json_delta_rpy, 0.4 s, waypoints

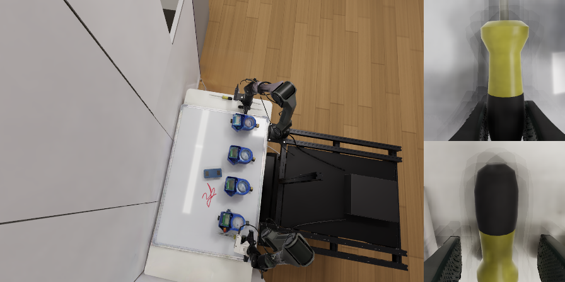R 210 -464 17, -4 8 -100, -3 -100 -8, 46. L 122 351 33, 20 -22 -96, -5 -98 21, 20. Camera 342 119 1288, 4 -24 -97, -99 -16 0

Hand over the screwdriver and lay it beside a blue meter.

{"right": {"position": {"x": 4.2, "y": 0.6, "z": -0.2}, "rotation": {"roll": -0.1, "pitch": -1.0, "yaw": 0.4}, "grip": 0.46}, "left": {"position": {"x": 0.4, "y": -1.4, "z": 0.0}, "rotation": {"roll": -0.3, "pitch": 0.2, "yaw": 0.5}, "grip": 0.00}}
